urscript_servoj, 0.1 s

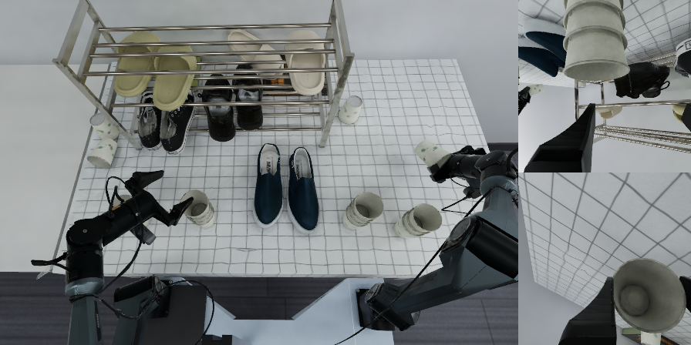R joints -38 107 -75 21 39 99, 390 -518 100, 48 -6 -87, -46 83 -32, 72. L joints 22 48 -32 -60 57 -94, 240 228 219, 70 -48 -52, 60 80 7, 98. Camera 1 -4 869, 41 3 -91, 4 -100 -2
servoj([-0.6567, 1.8728, -1.3153, 0.3691, 0.6777, 1.7229]) # right
rq_move(72) # right
servoj([0.3895, 0.8447, -0.5629, -1.0550, 0.9892, -1.6323]) # left
rq_move(5) # left

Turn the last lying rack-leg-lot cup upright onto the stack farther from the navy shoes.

servoj([-0.6170, 1.7606, -1.2722, 0.2128, 0.7120, 1.6732]) # right
rq_move(77) # right
servoj([0.4894, 0.9660, -0.6392, -0.9887, 1.0223, -1.6346]) # left
rq_move(3) # left
